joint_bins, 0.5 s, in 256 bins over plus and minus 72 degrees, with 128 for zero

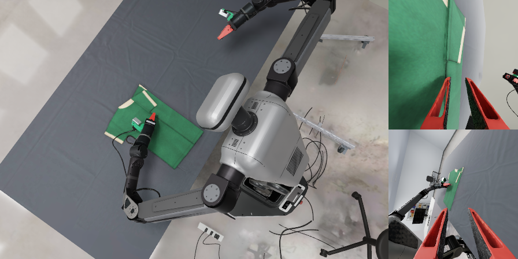R joints 13 82 -67 78 -41 -41, 320 -391 219, 40 84 -38, 24 -49 -84, 36. L joints -6 141 -80 6 14 -49, 434 68 43, 25 -83 -50, -5 -53 85, 26. Camera 104 248 1363, 9 -17 -98, -87 -49 0

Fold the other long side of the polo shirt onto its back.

128 128 128 128 128 128 94 124 119 134 116 134 151 93
